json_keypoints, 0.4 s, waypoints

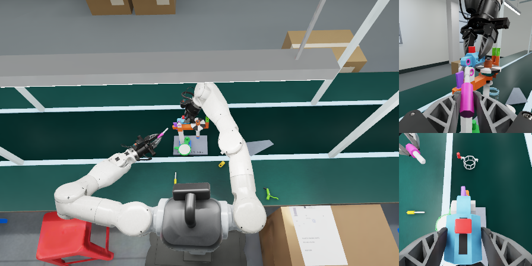R 565 42 314, -6 48 -88, 100 0 -7, 38. L 472 188 294, 64 -77 -7, -77 -64 0, 13. Camera -152 -30 1395, 50 0 -86, -2 -100 -1
{"right": {"points": [572.6, -15.9, 419.1, 536.4, 41.7, 316.1, 594.1, 41.4, 311.9]}, "left": {"points": [395.3, 279.9, 301.8, 459.1, 177.2, 294.0, 484.9, 198.6, 294.0]}}

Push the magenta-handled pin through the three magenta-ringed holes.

{"right": {"points": [573.6, -16.4, 415.4, 556.3, 40.9, 310.9, 576.4, 40.8, 309.5]}, "left": {"points": [395.4, 280.1, 301.7, 464.4, 181.7, 293.9, 479.8, 194.5, 293.9]}}
